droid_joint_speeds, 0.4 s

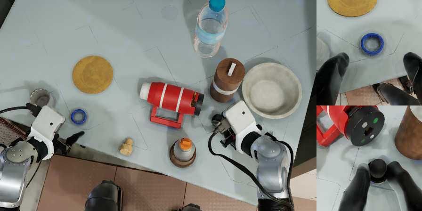R joints -25 -39 12 5 14 40 46, 353 -133 32, 55 58 -60, 71 -70 -1, 16. L joints 2 37 9 -24 -20 59 -34, 287 208 43, 66 -33 -67, -45 -89 0, 61. Camera 87 -28 937, 30 4 -95, 15 -99 0

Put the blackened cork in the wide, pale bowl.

[-0.32, -0.20, -0.23, -0.01, 0.06, 0.50, -0.03, 0.97, 0.00, 0.00, 0.00, 0.00, 0.00, 0.00, 0.00, 0.14]
